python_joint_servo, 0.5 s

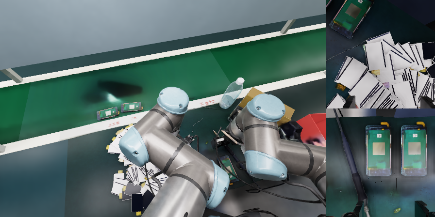R joints 63 -107 138 -121 -90 -25, 338 -271 110, 0 0 -100, 2 100 0, 72. L joints 39 -85 113 -107 -90 -80, 372 -6 130, -12 16 -98, -46 86 20, 87. Camera 224 23 735, 48 -13 -87, -26 -97 0
right.servo_j([1.103, -1.860, 2.409, -2.116, -1.573, -0.445])
right.gripper.move(0.072)
left.servo_j([0.672, -1.478, 1.967, -1.862, -1.571, -1.394])
left.gripper.move(0.087)

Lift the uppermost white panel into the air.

right.gripper.move(0.071)
left.servo_j([0.500, -1.262, 1.970, -1.886, -1.614, -1.727])
